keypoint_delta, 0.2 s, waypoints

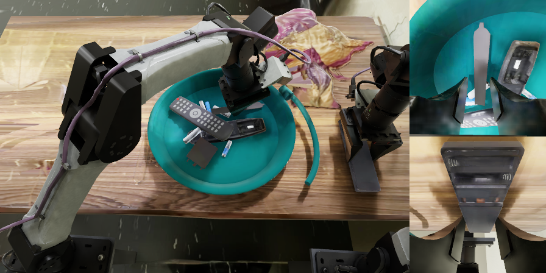R 358 582 227, -1 99 -16, 100 1 -2, 51. L 65 564 362, 29 95 8, 24 0 -97, 39. Camera 599, -2 90 44, 100 2 0

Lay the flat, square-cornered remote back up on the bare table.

R500500500542501499458501501 L503506500501498503504499495
